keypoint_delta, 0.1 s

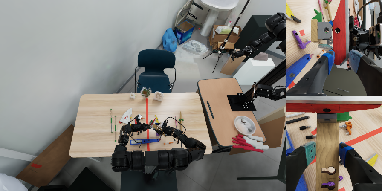R 101 1194 391, -84 36 41, 44 0 90, 32. L 62 1135 368, 88 42 22, 46 -85 -24, 23. Camera 1329, 1 87 50, 100 -1 0

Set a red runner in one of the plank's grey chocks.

R500500500514500528486500471 L497505501490520505511480494
